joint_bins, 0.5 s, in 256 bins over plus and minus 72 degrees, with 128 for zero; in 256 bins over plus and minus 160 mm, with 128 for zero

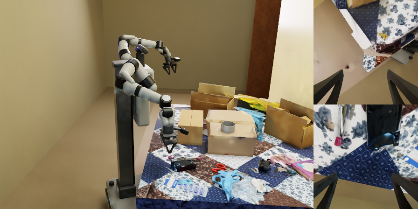R joints -128 120 -127 -84 18 54 -63, 26 -605 112, 0 0 -100, -10 -99 0, 88. L joints -127 79 -112 -103 49 33 -63, 369 303 282, 18 -30 -94, -86 -51 -1, 70. Torso joints 558. Base. Camera -443 -1955 878, 27 90 -34, 96 -29 0

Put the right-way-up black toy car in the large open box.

128 128 128 128 128 128 128 254 128 128 128 128 128 128 128 198 128 127 111 133
